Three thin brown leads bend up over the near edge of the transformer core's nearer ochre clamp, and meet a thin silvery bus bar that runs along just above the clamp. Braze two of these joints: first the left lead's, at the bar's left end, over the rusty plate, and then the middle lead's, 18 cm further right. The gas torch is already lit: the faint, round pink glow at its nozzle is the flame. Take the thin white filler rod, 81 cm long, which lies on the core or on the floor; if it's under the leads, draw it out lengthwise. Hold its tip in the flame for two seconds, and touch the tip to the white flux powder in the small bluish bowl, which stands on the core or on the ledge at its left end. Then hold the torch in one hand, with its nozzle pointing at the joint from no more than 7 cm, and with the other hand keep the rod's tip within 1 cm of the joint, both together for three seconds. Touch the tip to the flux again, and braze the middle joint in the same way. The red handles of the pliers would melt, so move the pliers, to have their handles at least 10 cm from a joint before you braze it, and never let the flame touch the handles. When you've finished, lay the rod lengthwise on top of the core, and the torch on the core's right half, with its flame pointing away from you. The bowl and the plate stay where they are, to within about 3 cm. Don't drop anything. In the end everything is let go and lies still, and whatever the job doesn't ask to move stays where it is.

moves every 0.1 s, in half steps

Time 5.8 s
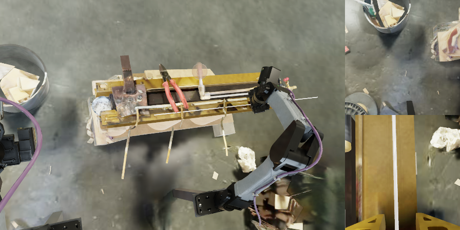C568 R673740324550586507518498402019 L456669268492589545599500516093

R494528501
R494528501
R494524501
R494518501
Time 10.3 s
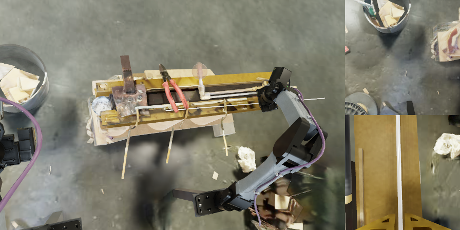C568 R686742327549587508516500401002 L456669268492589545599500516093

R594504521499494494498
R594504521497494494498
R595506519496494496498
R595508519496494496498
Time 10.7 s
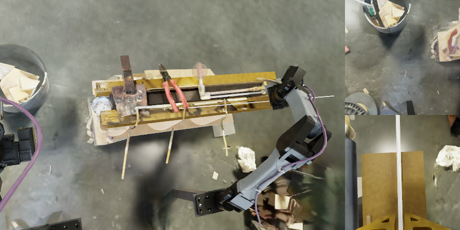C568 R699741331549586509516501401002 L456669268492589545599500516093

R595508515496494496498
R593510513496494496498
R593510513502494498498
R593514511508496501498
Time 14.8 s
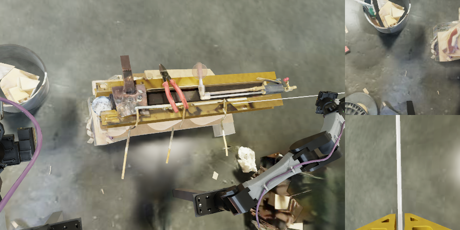C568 R756735341543566561516561422002 L456669268492589545599500516093

R455416486481500508498
R461422486486500505498
R467432489490500503498
R469444493494498501498
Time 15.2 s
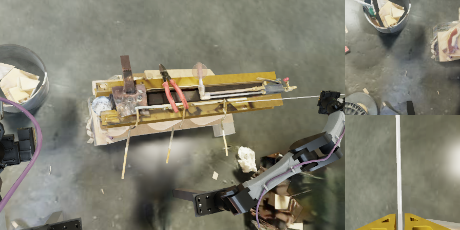C568 R754732339541572556513556418002 L456669268492589545599500516093

R472440495
R476436496
R476436496
R480442498
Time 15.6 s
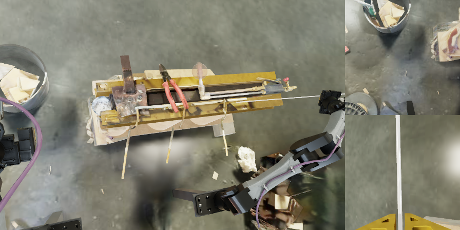C568 R753728339541572556514556418002 L456669268492589545599500516093

R484456499
R490480497
R494504495
R499516494
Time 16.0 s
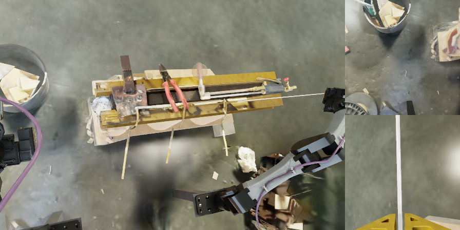C568 R751722339542571556515556418002 L456669268492589545599500516093

R500516496
R502510498
R504506500
R504506500
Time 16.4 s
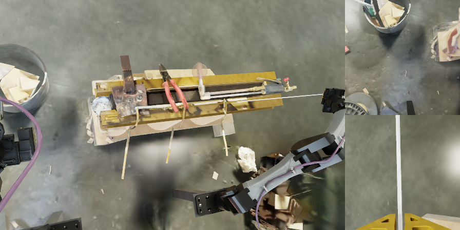C568 R751723338541572556514555418002 L456669268492589545599500516093

R504504500
R504504500
R504504500
R504504500
R504504502
R504504502
R504504502
R504504502
R502502502
R502502502
R474500502498498498498
R444496501496496498498
R416490498492496495498
R429452509499494490498
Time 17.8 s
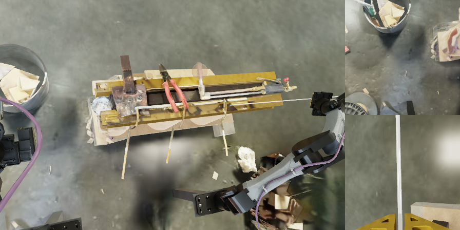C568 R744733335536578550512550414002 L456669268492589545599500516093

R434414520506494480498
R438408516510494479498
R425426503504496482498
R441442505503498484498
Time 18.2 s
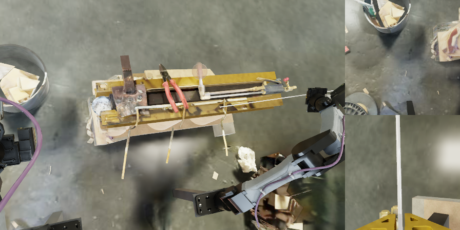C568 R730727337538577551519548414002 L456669268492589545599500516093

R437450504501498486498
R430456501501498486498
R418456496499498488498
R434450500503498488498
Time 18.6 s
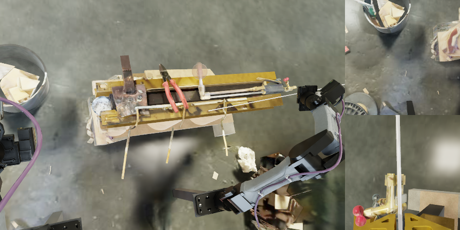C568 R718726337538578550524544413002 L456669268492589545599500516093

R435446504505500488498 L522506504498508504460
R434450498503500488498 L543512508497516508460
R420456493501502490498 L559520512495522510466
R432458496503502492498 L545514508499516510486
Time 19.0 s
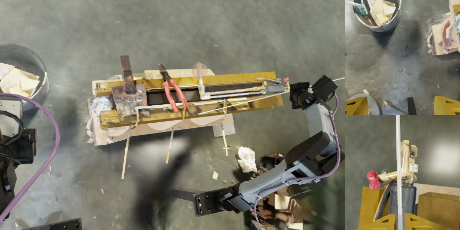C568 R706723338540577549529541413002 L464672270496590543600502504044

R432458498503502492498 L539508508501514512493
R430460493503502490498 L541506508503514514500
R419464488499502492498 L553508509502518516500
R433466490501502492498 L538504506505512513500
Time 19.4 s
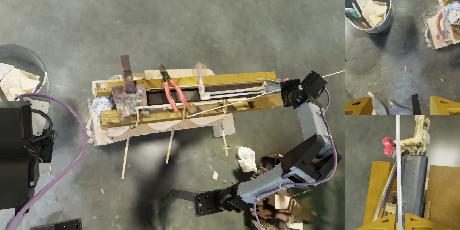C568 R694721339540577549534538414002 L473675271497591541599507491040

R432464492501504492498 L535504507505510513500
R429470483499504494498 L539504510505512514500
R420472478497504494498 L551508513503516514500
R429474481498504496498 L539506510503512512500
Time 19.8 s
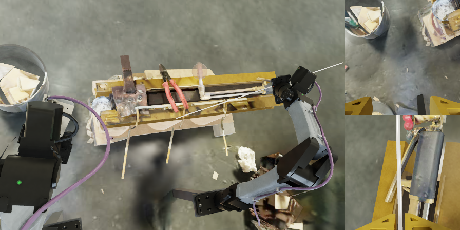C568 R682718340542576550538536415002 L482676273498591541597512479040

R430476477496504496498 L535512513501510512500
R428482471492506495498 L539518516499512514500
R419484466490506495498 L552524519499518516500
R431486469492504497498 L539522518499512514500
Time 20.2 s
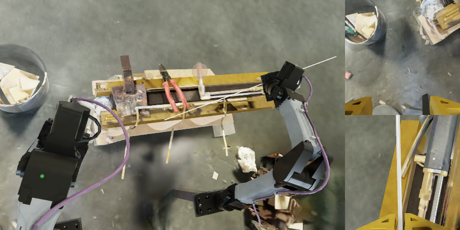C568 R672716341543575550540534415002 L489678274498591541594516470040

R433484468492506497498 L539520518499512514500
R433486466490506495498 L540520520499512514500
R423486463488506495498 L554520521499518514500
R433486466490506495498 L540514520501512512500
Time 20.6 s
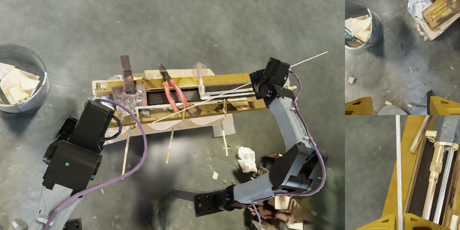C568 R657715341542576549544530415002 L499682275497593537588520457040

R435482466490506495498 L540508522503514512500
R437476466493508493498 L544504522505516513500
R429470469493506493498 L558506526505520514500
R442466476497506494498 L546500524505516511500
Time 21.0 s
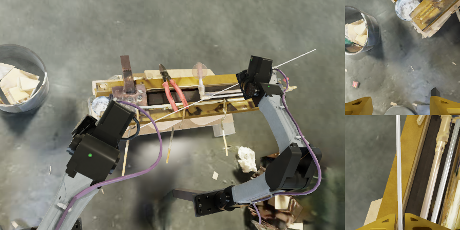C568 R644715340543577547547525415002 L507686277496593535583523448040

R442464478497506494498 L546500526505518513500
R442470474495508491498 L546500526505520513500
R432474474493506491498 L558502526505524514500
R444484475491506491498 L546504520505520513500
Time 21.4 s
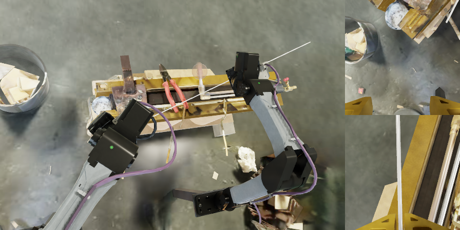C568 R634711340543576548549525417002 L515688279496594535577525441040

R444494473487506491498 L546504522505520513500
R446502473485508491498 L548502523505522514500
R438508472483506488498 L558504526503526514500
R449508469483506488498 L548504521503522514500
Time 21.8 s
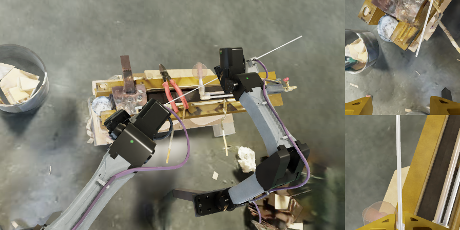C568 R621708340543576548551523417002 L524690281496594535568528432040

R459508468483506488498 L537504515503518514500
R473506469485508489498 L529502513503516512500
R477504472487508489498 L527500513503516512500
R481506472487506489498 L523502510501514512500
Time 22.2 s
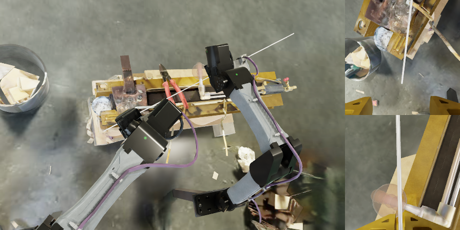C568 R612707340543577547553521418002 L530691283496594535561530426040

R485506472487506489498 L517502510501512512500
R492508475487506489498 L511502507501510512500
R496508476487506487498 L508500505501508510500
R498508476489506487498 L508500503499508510500
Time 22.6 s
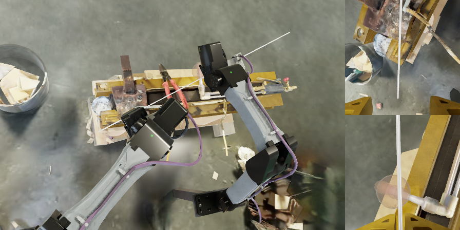C568 R607707340544577546553520418002 L534692285497594535557531424040

R496508476489506489498 L508500503499508510500
R496506476489506489498 L508502503499508512500
R500506478489506489498 L504502500499506512500
R508508477489506489498 L500502498499506510500
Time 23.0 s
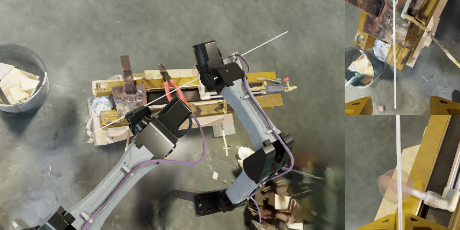C568 R605707340544577546553519417002 L536692286497593536554531422040

R512508477489506489498 L494500497499504510500
R514508477491506489498 L492498497499502510500
R514508479491504489498 L492498497499502510500
R514508479491504489498 L492498497499502510500
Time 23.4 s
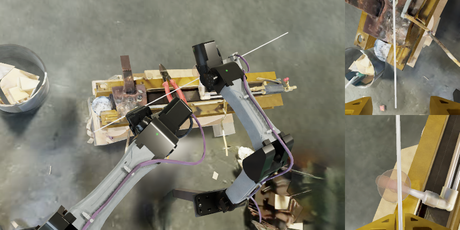C568 R605707339545577545553518417002 L536692286496593536554532422040

R512508481491504489498 L492500497499502508500
R509508485493502491498 L494502497499502506500
R505504490496502496498 L496500498
R502500496
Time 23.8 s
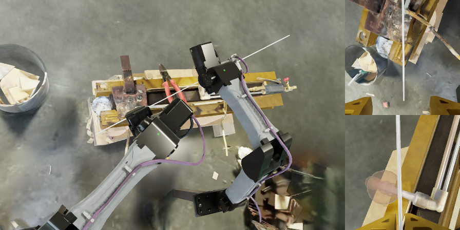C568 R606708337549577542552513416002 L536692285494593535552533421040

hold
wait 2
L499528512
L496558522
L494574526
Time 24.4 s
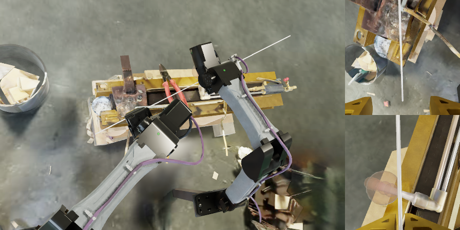C568 R606708337549577541552513415002 L535696285492594534550533420040

L497584534503500494500
L498582544507498491500
L500578544507498489500
L506568543507500489500
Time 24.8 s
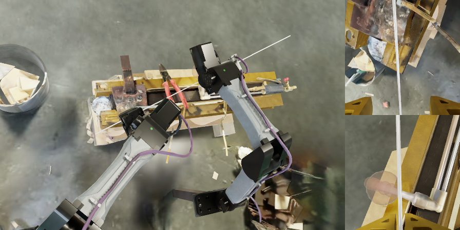C568 R606708337549577541552513415002 L533709289491594533550533420040

L510560539507500489500
L509554533505500488500
L506548527503500490500
L504540522503500490500
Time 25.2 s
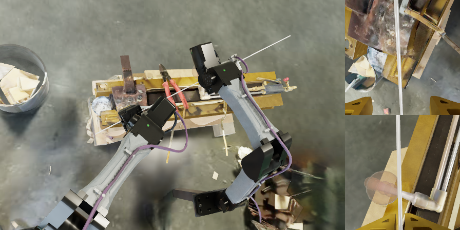C568 R606708337549577541552513415002 L533715293492593536550535421040

L504536518501500490500
L505534514501500490500
L505534513499500492500
L503534512499500492500
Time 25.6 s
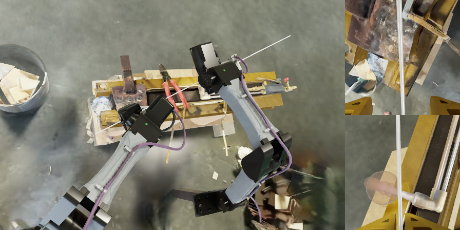C568 R606708337549577541552513415002 L533718294493593537550535421040

L503534512499500492500
L501532510499498492500
L501526506499498492500
L502522504497498492500
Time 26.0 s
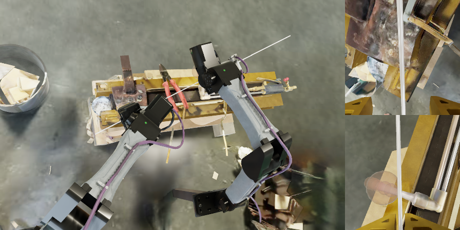C568 R606708337549577541552513415002 L533720296493593537550536421040

L500518502497500492500
L500518502497500492500
L500516502497498492500
L502516500497498492500
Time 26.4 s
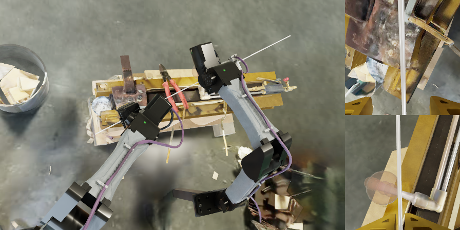C568 R606708337549577541552513415002 L533721296493593537551535421040

L502514500499498494500
L502508500
L502504500
hold
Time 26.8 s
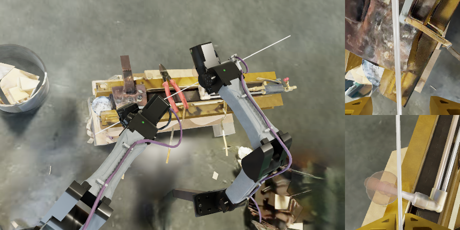C568 R606708337549577541552513415002 L533723296495593536551533421040

hold
hold
hold
hold
L498498500500500500460
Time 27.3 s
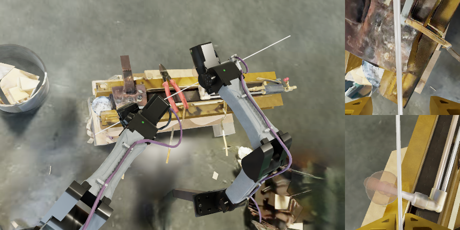C568 R606708337549577541552512415002 L534723296496593536551533421028

L498498500500500500460
L500498500500500500484
hold
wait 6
R500498500500500500528
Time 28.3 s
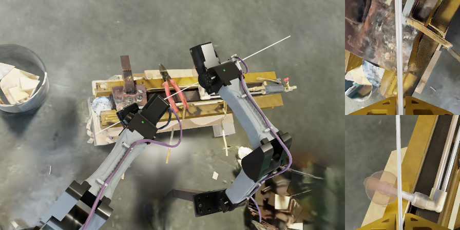C568 R606708337549577541552512415006 L533723296496593536552533421002

R500498500500500500528
R500498500500500500519
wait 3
R500470500
R500444500
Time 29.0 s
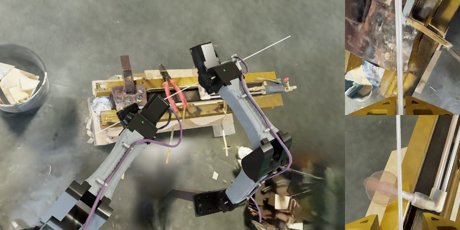C568 R606707337549577542552513415029 L533723296496593536552533421002

R496436498498492500540 L500494502497486492498
R495444491494486499540 L498490504494474483498
R492478479486474497529 L497486508490462475498
R486490477484466497509 L499480514491454469498
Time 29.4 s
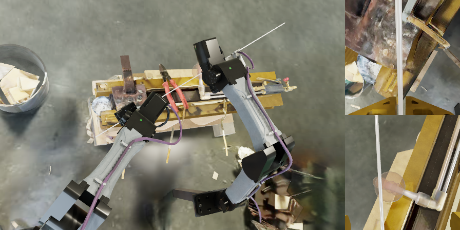C568 R605702337546577543557511418075 L532722296498594533561527426002

R480494476486458499505 L503480514491450467498
R476498482488456499500 L505482511489448467498
R471504487490454501500 L505484509489448465498
R469506493492454501500 L505484511489448465498
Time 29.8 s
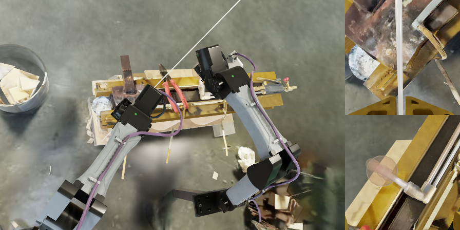C568 R603703333539581544572503430077 L532720297505596529580514441002

R467506493492454503500 L505484511487448465498
R466502495494454503500 L507478513489448465498
R466500495494454503500 L509474515493448463498
R466500495494454503500 L509474515495450465498
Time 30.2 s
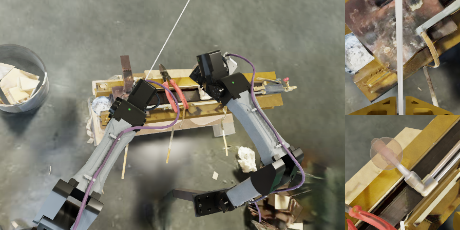C568 R600706330530584545584499446077 L532719298512596525592499461002

R464502495494452503500 L508472517499450464498
R464504495494452503500 L508468519505450464498
R465504493494452503500 L508464523512450463498
R465502493495452506500 L510456523517450463498
